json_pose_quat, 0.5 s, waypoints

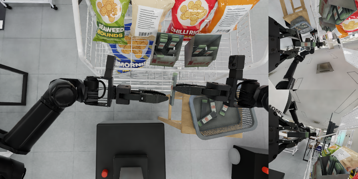R 359 -152 186, 10 99 -1, 27 -4 -96, 29. L 329 -115 173, -9 -100 -1, -28 2 96, 43. Camera 300 6 697, 11 -3 -99, -2 -100 3
{"right": {"position": [0.359, -0.152, 0.186], "rotation": [0.691, -0.708, -0.062, -0.133], "gripper": 0.029}, "left": {"position": [0.329, -0.115, 0.173], "rotation": [0.702, 0.697, -0.131, 0.066], "gripper": 0.043}}

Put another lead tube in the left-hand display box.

{"right": {"rotation": [0.690, -0.709, -0.062, -0.133], "gripper": 0.017}, "left": {"position": [0.326, -0.139, 0.176], "rotation": [0.705, 0.694, -0.133, 0.065]}}
